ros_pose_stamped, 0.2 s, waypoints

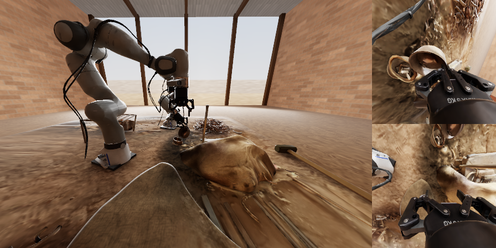R 388 -230 296, -1 -1 -100, 85 52 -1, 87. L 327 44 135, 58 29 -77, 67 36 64, 9. Camera 628 -797 426, -33 90 -27, 94 35 0
right_pose: {position: {x: 0.3883, y: -0.2304, z: 0.2956}, orientation: {x: -0.489, y: -0.872, z: 0.004, w: 0.001}}
right_gripper: {position: 0.0870}
left_pose: {position: {x: 0.3275, y: 0.0437, z: 0.1355}, orientation: {x: 0.485, y: 0.805, z: 0.289, w: 0.183}}
left_gripper: {position: 0.0092}

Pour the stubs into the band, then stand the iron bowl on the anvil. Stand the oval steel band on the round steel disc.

right_pose: {position: {x: 0.3882, y: -0.2304, z: 0.2956}, orientation: {x: -0.489, y: -0.872, z: 0.004, w: 0.001}}
right_gripper: {position: 0.0874}
left_pose: {position: {x: 0.3285, y: 0.0437, z: 0.1376}, orientation: {x: 0.487, y: 0.802, z: 0.292, w: 0.184}}
left_gripper: {position: 0.0000}
